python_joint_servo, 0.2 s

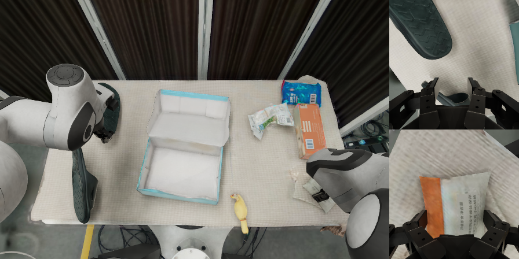R joints -3 20 -21 -147 26 162 46, 369 -460 12, -3 2 -100, -64 77 4, 85. L joints 32 -7 -23 -145 12 137 -23, 437 346 185, -4 18 -98, -37 -91 -15, 44. Camera 189 -9 903, 39 5 -92, 11 -99 -1
right.servo_j([-0.053, 0.346, -0.374, -2.572, 0.458, 2.831, 0.809])
right.gripper.move(0.085)
left.servo_j([0.557, -0.116, -0.409, -2.529, 0.206, 2.397, -0.409])
left.gripper.move(0.044)

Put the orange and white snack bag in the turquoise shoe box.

right.servo_j([-0.050, 0.345, -0.359, -2.598, 0.479, 2.888, 0.803])
left.servo_j([0.548, -0.116, -0.405, -2.529, 0.176, 2.393, -0.378])
